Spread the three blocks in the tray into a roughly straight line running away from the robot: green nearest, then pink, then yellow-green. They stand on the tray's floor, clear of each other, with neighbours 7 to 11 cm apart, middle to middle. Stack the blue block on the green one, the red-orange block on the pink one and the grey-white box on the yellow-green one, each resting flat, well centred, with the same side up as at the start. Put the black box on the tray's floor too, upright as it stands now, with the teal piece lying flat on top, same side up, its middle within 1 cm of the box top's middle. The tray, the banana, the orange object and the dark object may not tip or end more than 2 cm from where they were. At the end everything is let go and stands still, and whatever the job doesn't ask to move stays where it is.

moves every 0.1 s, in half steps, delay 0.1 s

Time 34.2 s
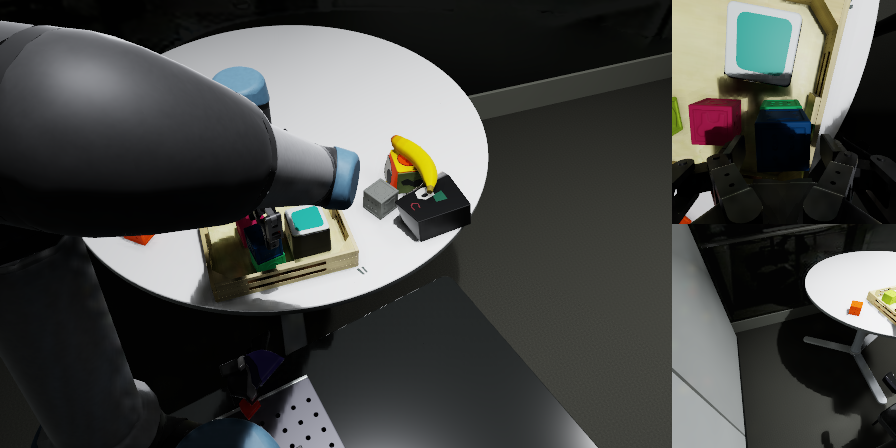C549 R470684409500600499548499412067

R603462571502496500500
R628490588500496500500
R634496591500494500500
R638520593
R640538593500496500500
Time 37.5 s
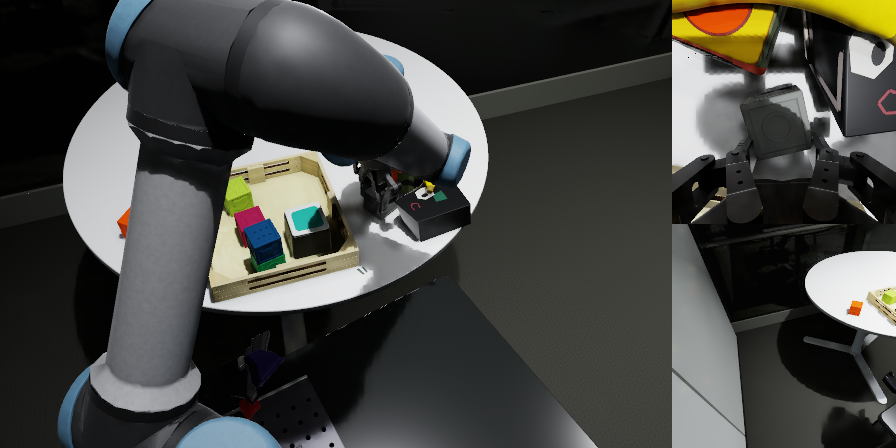C549 R517705441500600500553500415044

R498498500500500500460
R498498500500500500460
R498498498500500500460
R496488498
R496476500
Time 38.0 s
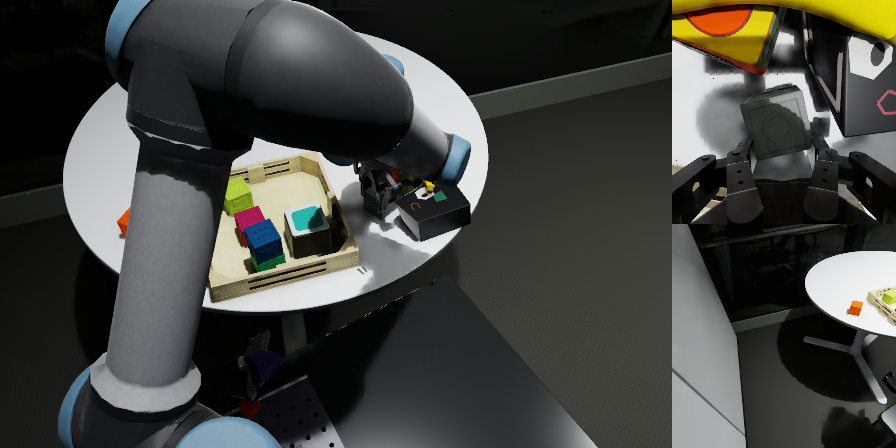C549 R517705441499600500553500415044

R476432501
R456396502500502500490
R410378504500506498490
R380386506502510498490
R349424507502512498490
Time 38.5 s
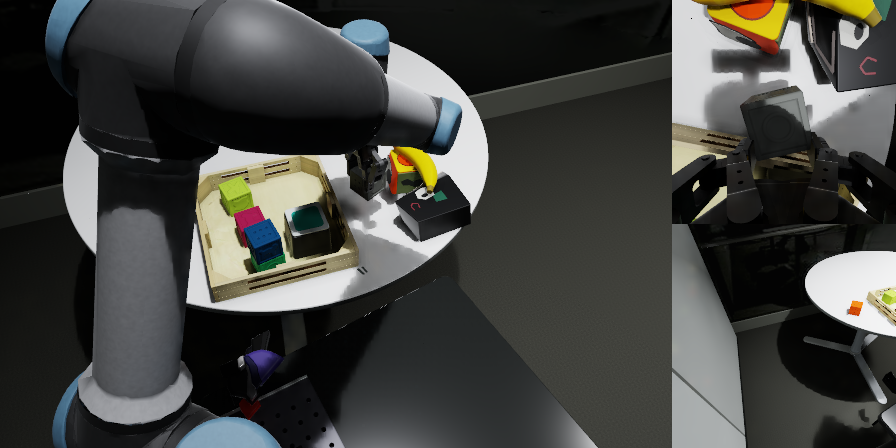C549 R504686441500600499550500413044

R342458504502514500490
R334488504500514500490
R334494504500512500490
R334496504500512500490
R338496504500512500490
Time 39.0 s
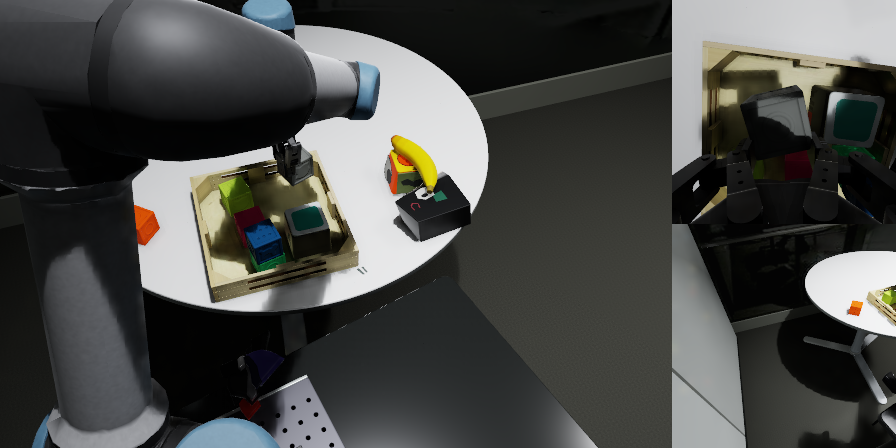C549 R468681442500600500542500409044

R358498503500512500490
R380500502500510500490
R424506500500506500490
R454514502
R484512501
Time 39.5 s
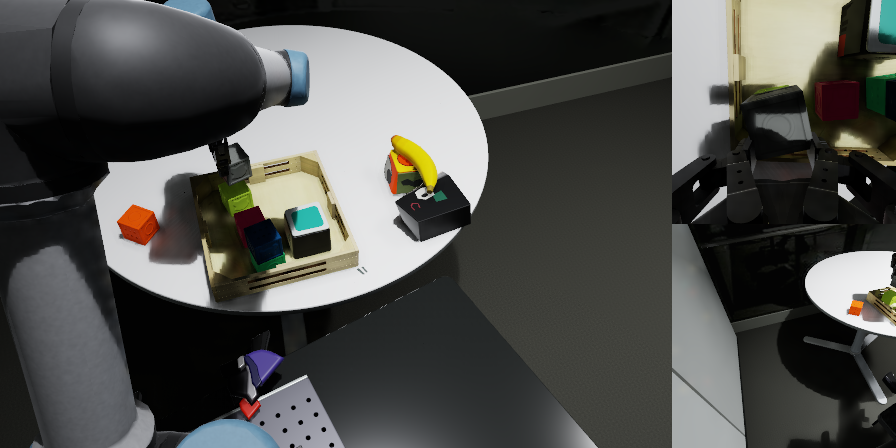C549 R444681443500600500536500407044

R492506502
hold
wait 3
R498518500
R496536502
R496546500
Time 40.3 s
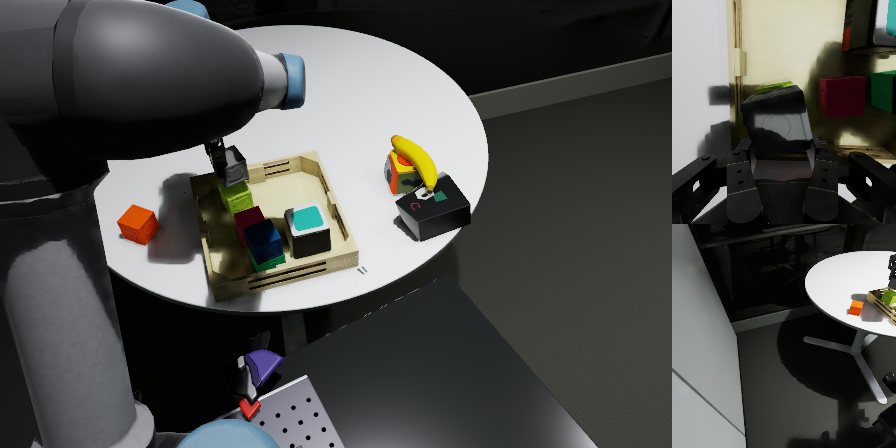C549 R443685443500600500535500406044

R498540500
R500530498
R500524498
R500516496
R500512496
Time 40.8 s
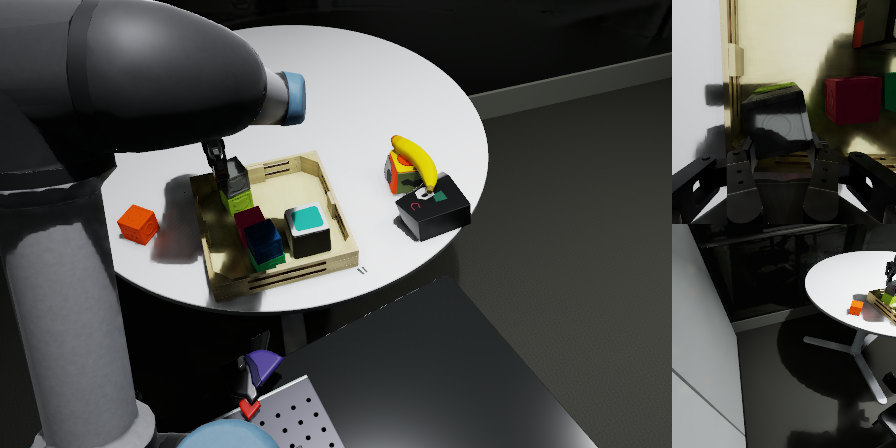C549 R443691444500600500535500406044

R500508496500502500531
R500508498500502500531
R500506498500500500531
R500504496500500500525
R500502496500500500513
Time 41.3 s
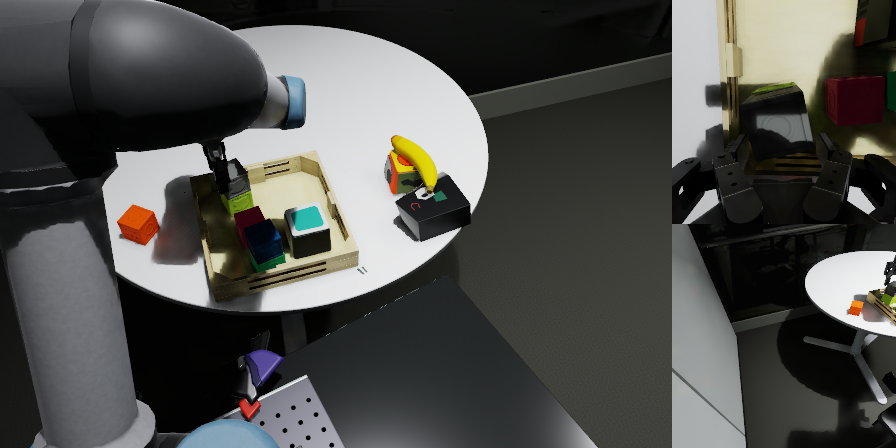C549 R443692444500600501535500406072

hold
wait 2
R498488500
R494476498
R472442491500514500500
R451418482500528500500
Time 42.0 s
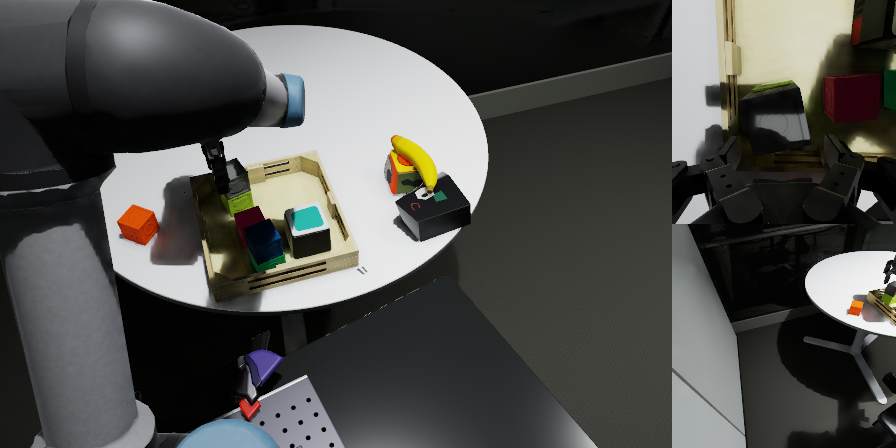C549 R442689442500600500533500406074

R409428470500550500500
R384458460500562500500
R362510453500572500500
R362540451502576500500
R380566456502566500500
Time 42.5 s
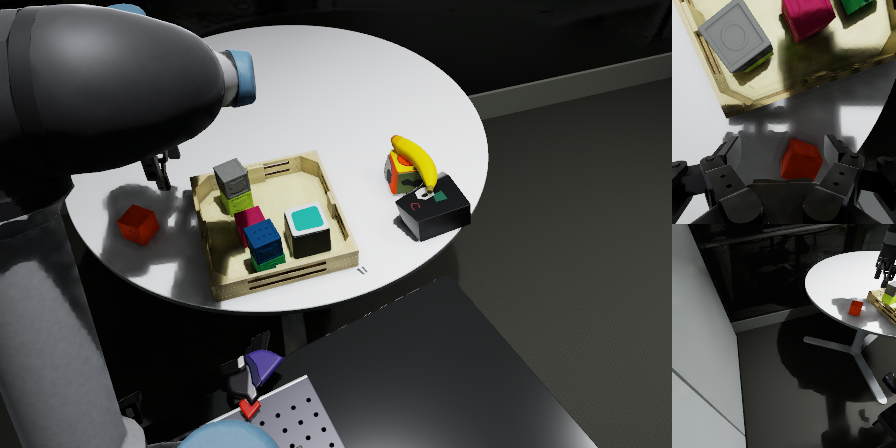C549 R417683433500600500486500401074

R400572463500556500500
R439556477500532500500
R465538486500520500500
R488514493
R494508498
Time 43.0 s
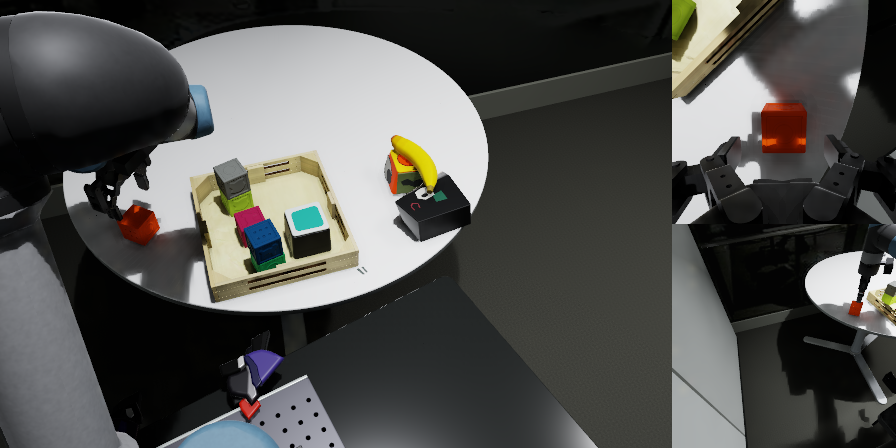C549 R402693428500600501460501408074

hold
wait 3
R500516500
R498530500
R498546500
R498550500
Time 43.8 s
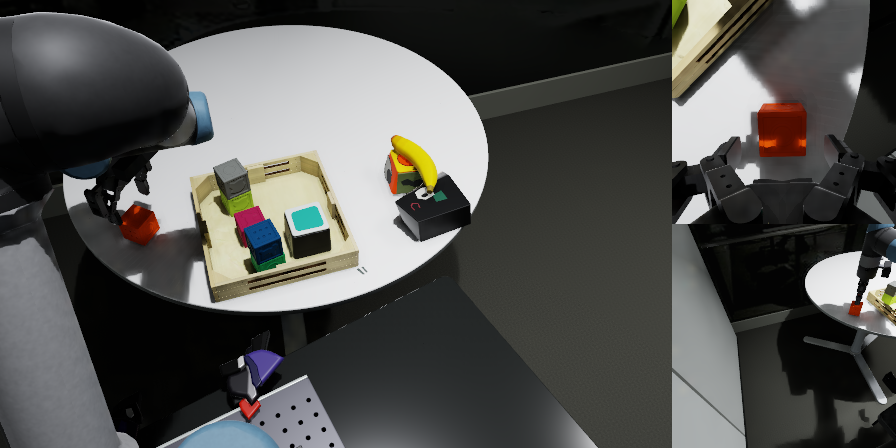C549 R402697428500600501460501408074

R498544500
R500536500
R500524498
R500520498
R500512498
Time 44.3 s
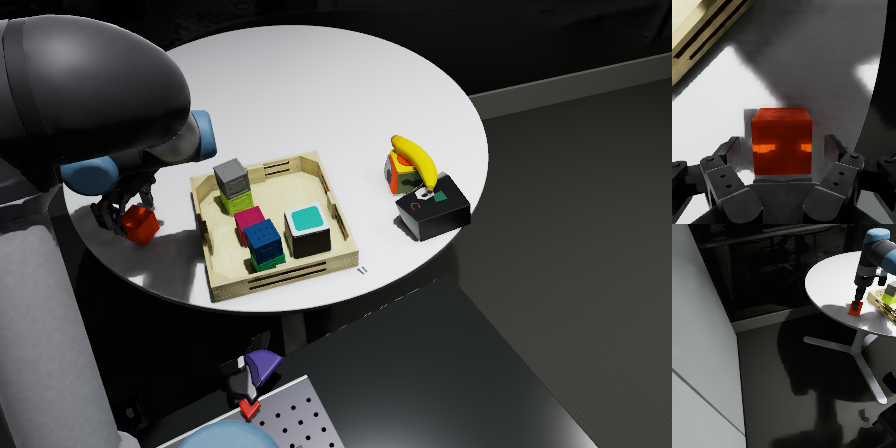C549 R402705428500600501460501408074

R500512500
R500504498498500500460
R500500498498500500460
R500498500500500500460
R500498502500500500460
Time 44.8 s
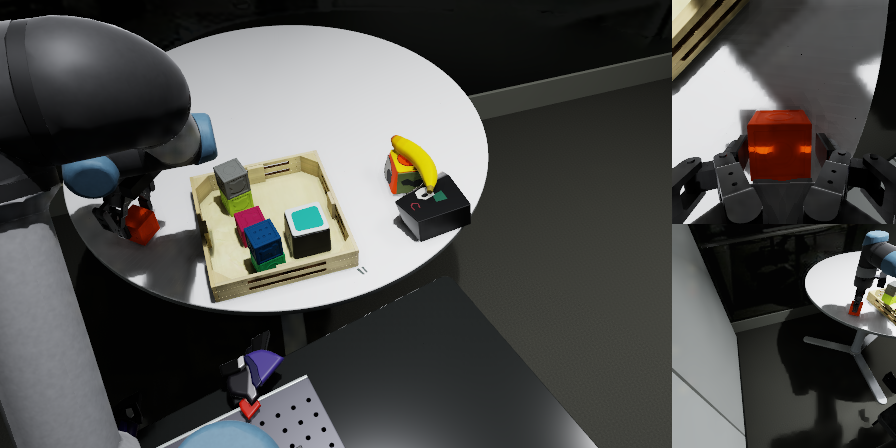C549 R402706428500600499460500408046

R500496502500500500460
R500498502500500500460
R500498502502500500460
R500498502500500500460
R502498500
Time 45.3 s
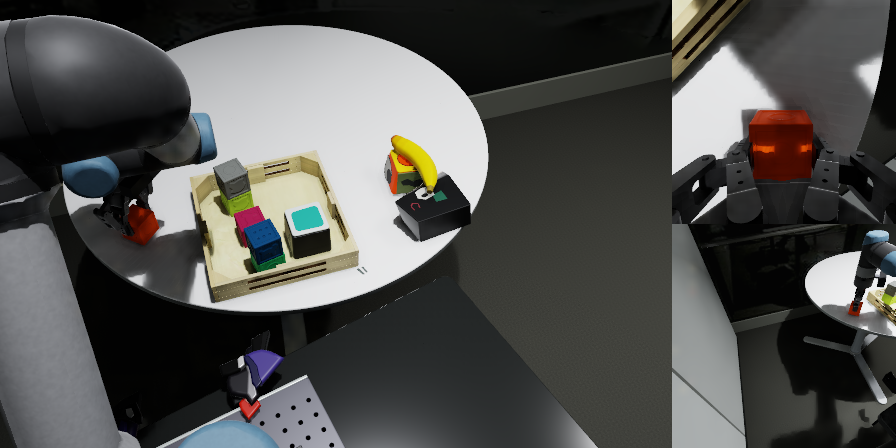C549 R402706428500600500460500408044

hold
hold
R502488500
R504476500
R524432499502508500490
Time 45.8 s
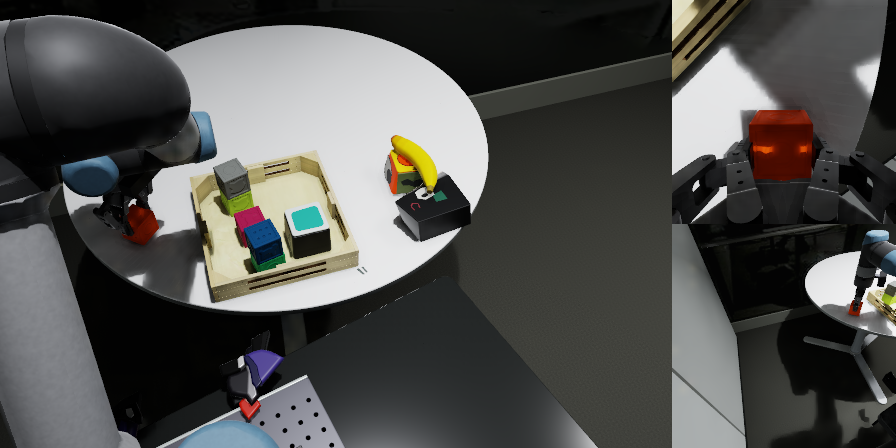C549 R402704428500600499460499408044

R546396500502516500490
R592362498502534500490
R622358496500546500490
R652370495500558500490
R660390494500560500490
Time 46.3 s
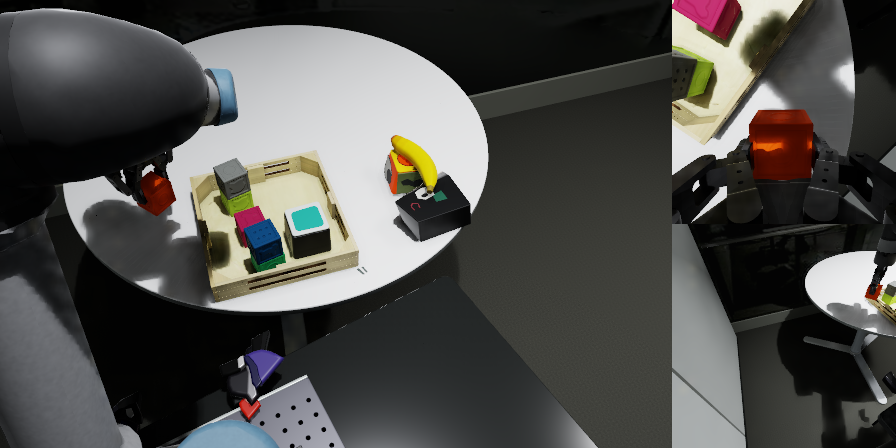C549 R422677427500600500438500422044

R664452494500562500490
R661504492500560500490
R630558494500550500490
R604572495500538500490
R558560497500522500490
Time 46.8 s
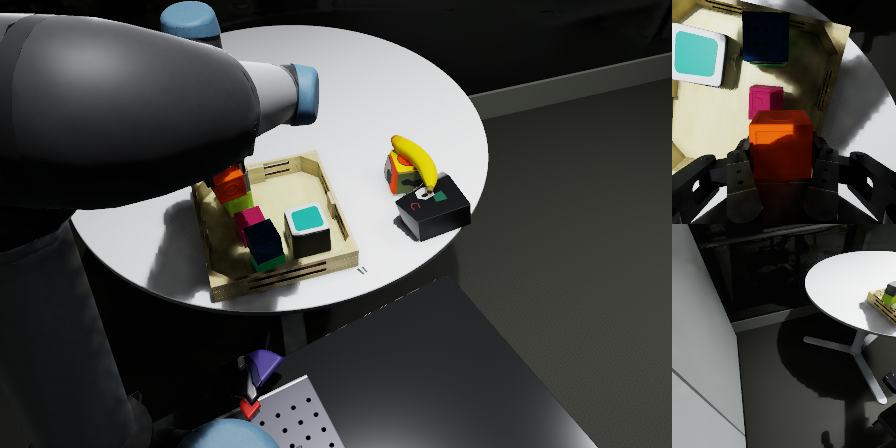C549 R454678426500600500411500454044

R532540498498512500490
R508516498
R504510498
hold
hold
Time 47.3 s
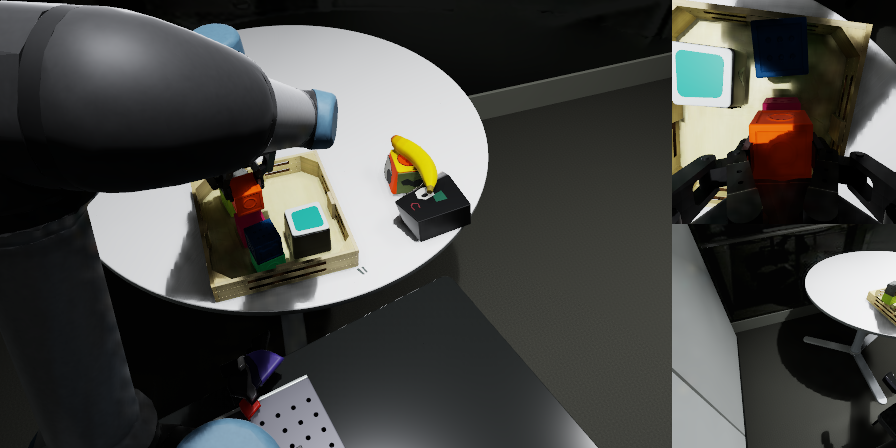C549 R458683426500600500409500458044

hold
R502520500
R502536500
R500544500
R500538500
R500530500
R500524498
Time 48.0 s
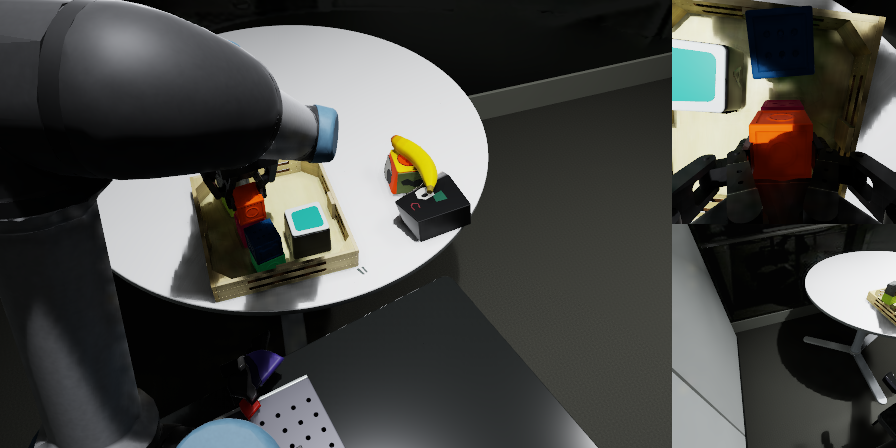C549 R458690426500600500409500459044

R500514498
R500510498
R500506500500500500523
R500506500500500500523
R500504500500500500523
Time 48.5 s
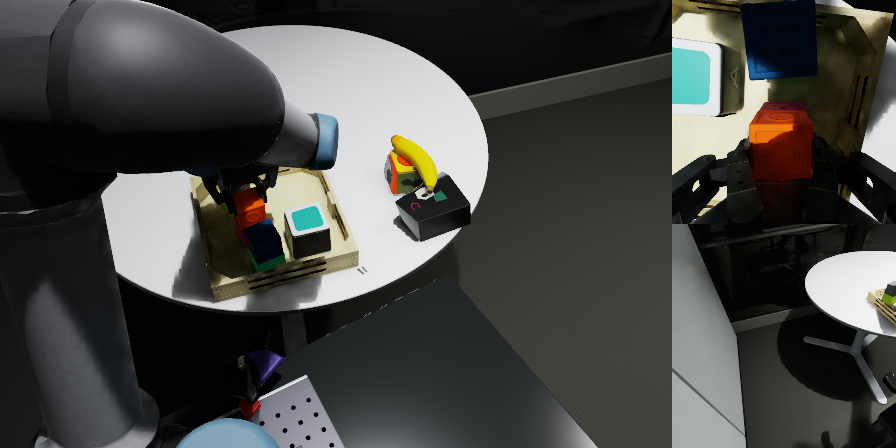C549 R458692426500600500409500459048

R500502500500500500518
R500502498500500500507
hold
hold
hold
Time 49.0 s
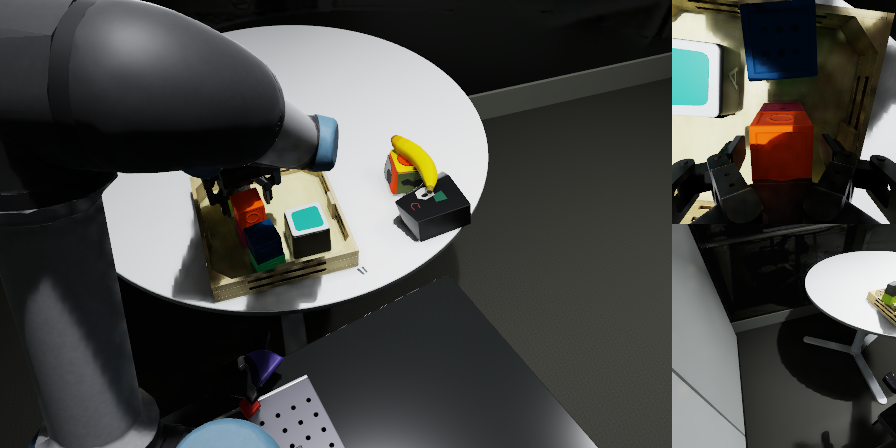C549 R458692426500600500409500459067

hold
R500490502
R500480502
R503440514
R507408526
R517374555502500500518
R522368573502500500518
R523368571502500500518
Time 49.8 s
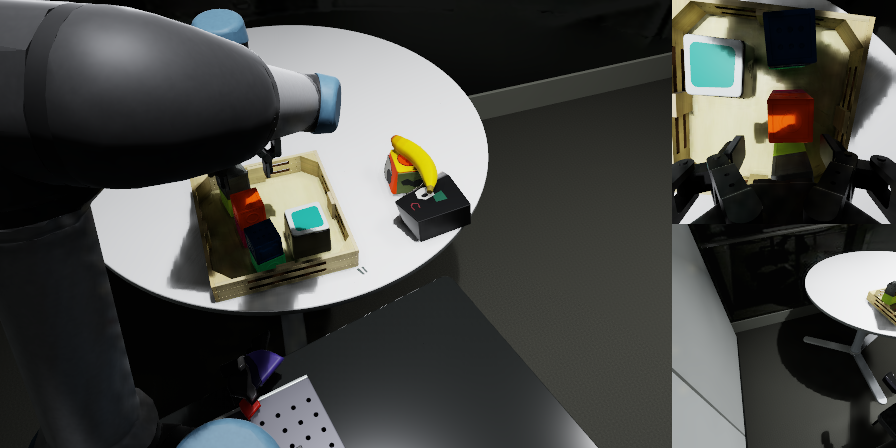C549 R460673434500600499409500459078

R515376555502498500507
R507414526
R503444512
R500478500
R500486502
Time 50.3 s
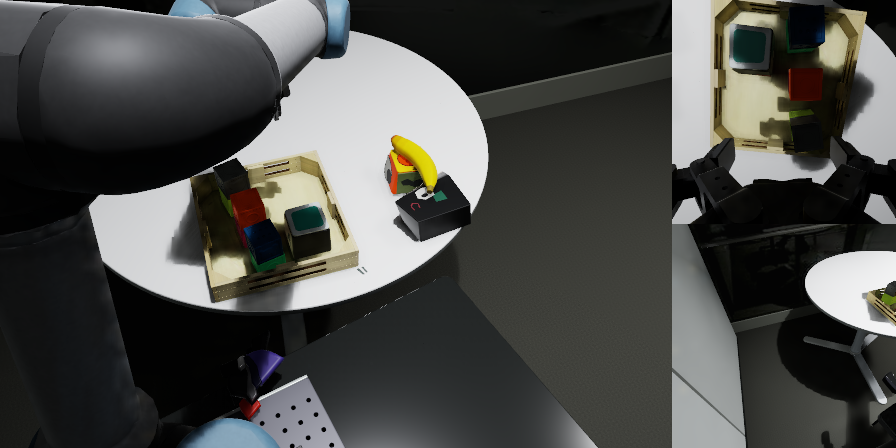C549 R462656440500600500409500459085

R500494502
R500494502
R498494500
R498496500
hold
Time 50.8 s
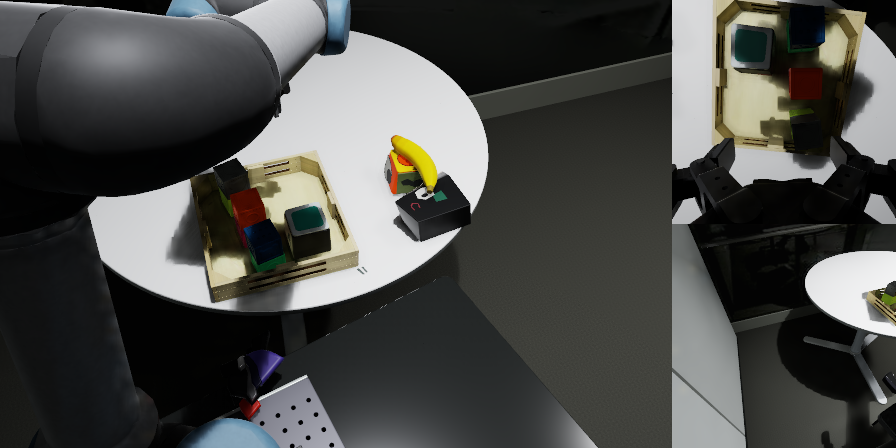C549 R462655440500600500409500458085

hold
hold
hold
hold
hold
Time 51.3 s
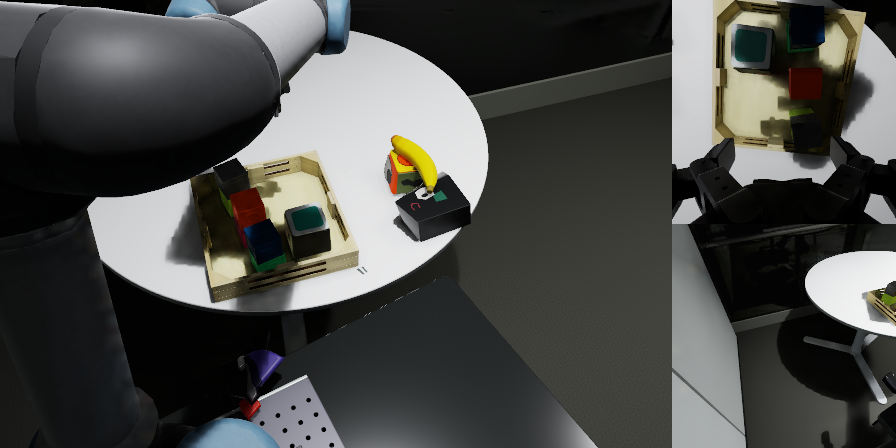C549 R462655440500600500409500458085

hold
hold
hold
hold
hold
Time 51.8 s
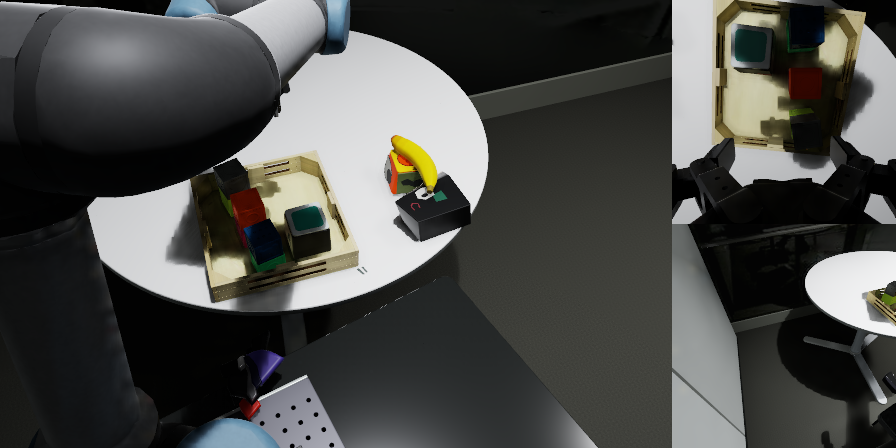C549 R462655440500600500409500458085

hold
hold
hold
hold
hold
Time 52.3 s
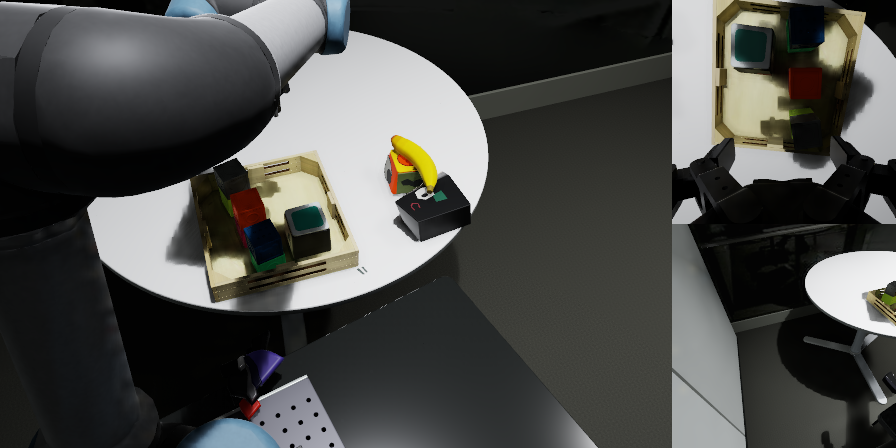C549 R462655440500600500409500458085

done
